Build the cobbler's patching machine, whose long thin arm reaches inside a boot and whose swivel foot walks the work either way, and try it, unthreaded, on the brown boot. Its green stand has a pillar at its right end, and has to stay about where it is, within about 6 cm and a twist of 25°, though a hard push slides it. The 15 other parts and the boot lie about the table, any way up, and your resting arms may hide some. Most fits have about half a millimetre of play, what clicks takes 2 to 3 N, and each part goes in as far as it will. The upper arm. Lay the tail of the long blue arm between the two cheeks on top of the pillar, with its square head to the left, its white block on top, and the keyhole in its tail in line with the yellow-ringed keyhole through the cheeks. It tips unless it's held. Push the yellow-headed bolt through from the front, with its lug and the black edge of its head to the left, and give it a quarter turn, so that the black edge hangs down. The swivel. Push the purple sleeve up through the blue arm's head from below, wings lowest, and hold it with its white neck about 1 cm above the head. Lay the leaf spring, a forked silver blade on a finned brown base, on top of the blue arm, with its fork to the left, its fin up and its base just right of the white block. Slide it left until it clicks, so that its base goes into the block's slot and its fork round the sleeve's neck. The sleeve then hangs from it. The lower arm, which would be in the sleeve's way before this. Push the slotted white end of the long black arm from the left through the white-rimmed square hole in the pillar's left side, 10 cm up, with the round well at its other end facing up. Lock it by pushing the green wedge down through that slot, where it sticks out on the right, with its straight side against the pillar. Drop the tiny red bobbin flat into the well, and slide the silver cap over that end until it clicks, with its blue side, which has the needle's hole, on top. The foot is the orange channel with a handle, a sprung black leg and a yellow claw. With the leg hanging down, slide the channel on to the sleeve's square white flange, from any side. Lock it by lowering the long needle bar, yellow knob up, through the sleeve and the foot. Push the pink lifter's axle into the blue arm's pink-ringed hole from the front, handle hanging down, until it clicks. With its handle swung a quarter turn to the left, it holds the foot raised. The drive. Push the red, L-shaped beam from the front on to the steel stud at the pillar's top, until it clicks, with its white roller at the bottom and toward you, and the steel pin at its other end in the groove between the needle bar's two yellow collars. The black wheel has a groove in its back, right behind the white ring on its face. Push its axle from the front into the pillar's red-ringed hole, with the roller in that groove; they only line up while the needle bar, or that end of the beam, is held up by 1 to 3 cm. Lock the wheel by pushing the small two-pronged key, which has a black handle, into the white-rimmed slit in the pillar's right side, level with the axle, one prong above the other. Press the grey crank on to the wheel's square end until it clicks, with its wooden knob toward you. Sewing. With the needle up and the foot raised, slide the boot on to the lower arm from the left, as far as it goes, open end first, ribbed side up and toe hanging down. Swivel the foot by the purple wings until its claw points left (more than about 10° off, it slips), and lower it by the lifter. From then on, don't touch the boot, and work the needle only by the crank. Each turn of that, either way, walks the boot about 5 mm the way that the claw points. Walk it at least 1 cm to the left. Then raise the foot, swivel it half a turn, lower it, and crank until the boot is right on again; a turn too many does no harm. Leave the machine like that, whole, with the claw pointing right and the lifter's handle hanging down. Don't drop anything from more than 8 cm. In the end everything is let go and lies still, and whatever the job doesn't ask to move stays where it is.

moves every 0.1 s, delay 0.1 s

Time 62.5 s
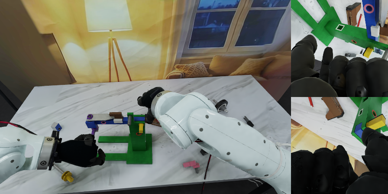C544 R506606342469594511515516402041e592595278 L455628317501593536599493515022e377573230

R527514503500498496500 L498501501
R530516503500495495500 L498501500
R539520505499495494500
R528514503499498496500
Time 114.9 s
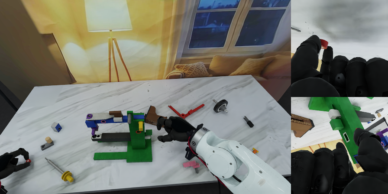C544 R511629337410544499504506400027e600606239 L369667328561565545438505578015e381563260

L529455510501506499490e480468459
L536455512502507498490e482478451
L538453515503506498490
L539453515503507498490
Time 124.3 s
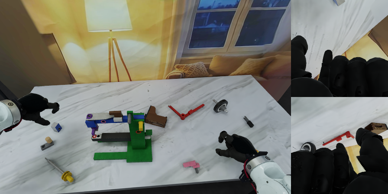C544 R573645331432560542454509412031e611588212 L400624353515599507507492599040e375542247

R530508496500508497500 L489515510501503511500
R537511494499509496500 L487518512501503513500
R523506496499505498500 L492512506501502508500
R523507496499506498500 L493515507501502508500
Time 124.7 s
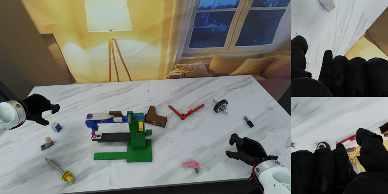C544 R583648330439563548446511416031e610588210 L396629356501600508512492599040e377540254

R530508496500508497500 L491521511501502511500
R537510494500509496500 L491526513501503513500
R523507496500505498500e501497499 L496516508501502508500e507506515
R523507496499506498500 L495517508501502508500e507508515
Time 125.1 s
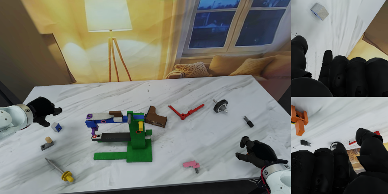C544 R595651329446565554438513423031e609588208 L392637360486599509516493598040e381540263

R529508496499507497500 L492520512502502510500
R536510495499509497500 L491526514501504513500
R523506496500506498500 L496517508500503508500
R520505497500505498500 L496516508501502508500
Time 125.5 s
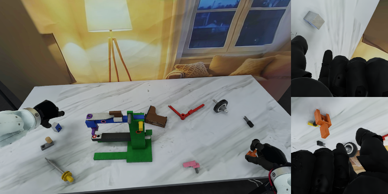C544 R605654328453567558432515428031e609588208 L389644364474596511520494598040e384543270

R522505498500505498500 L494517511502502509500
R524506497500506498500 L495519510501502509500
R519504498500505498500 L495516509501502508500
R513503499500504499500 L497511507501502506500
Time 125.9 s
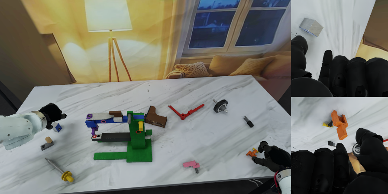C544 R614656327460569561427517433031e609589208 L386651368462592514524495597041e389547277

R510501500 L498508505501501504500
R509501500500502499500 L498507505501501504500
R508501500 L498507505501501504500
R507501500500502499500 L498506505501501503500
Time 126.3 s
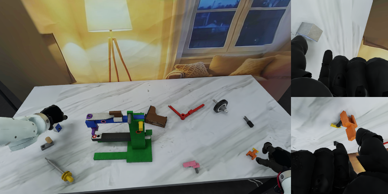C544 R617657327462569562426517435031e608589208 L385655369458589515526496597041e391550280

R507501500 L498506505501501503500
R507501500501502499500 L499506505501501503500
R506500500 L500505504500501503500
R504500500 L500502503
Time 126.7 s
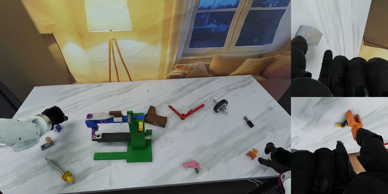C544 R620658327464569563425518437031e608590208 L384657370454587516527497596041e393552281

R502500500 L501500502
hold
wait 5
L495507503501499500500
L491515506502498501500
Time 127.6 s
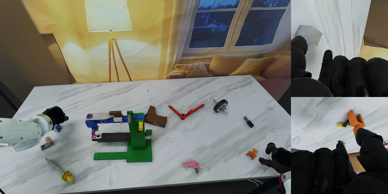C544 R620658327464569563425519437031e608590208 L384657371454587516527497596041e394553282

L490518505
L493516503
L493514502
L494513502
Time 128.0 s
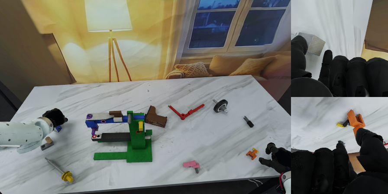C544 R620658327464569563425519437031e608590208 L380664373452586517526495597041e396560284

L498510501500500499489
L503507500501500499489
L504504499501500500488
L503503499500500500494
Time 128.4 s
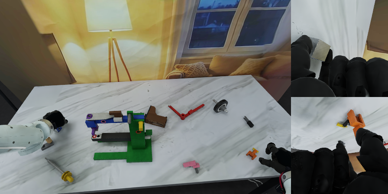C544 R620658327464569563425519437031e608590208 L380667373452586517526495597028e398563284

L502501500499500499473
L501501500499500499476
L501501499500500500477
L501501499500500500477
